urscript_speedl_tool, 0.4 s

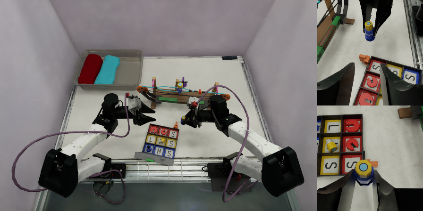R 114 813 393, -88 41 24, 27 3 96, 24. L -41 739 383, 99 9 9, 9 -1 -100, 36. Camera 944, -2 86 51, 100 2 0

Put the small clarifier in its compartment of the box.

speedl(in_tool([0.009, -0.015, 0.074, 0.45, 0.09, -0.13]), a=5) # right
rq_move(255) # right
speedl(in_tool([-0.018, -0.008, 0.054, 0.05, 0.03, 0.03]), a=5) # left
rq_move(142) # left
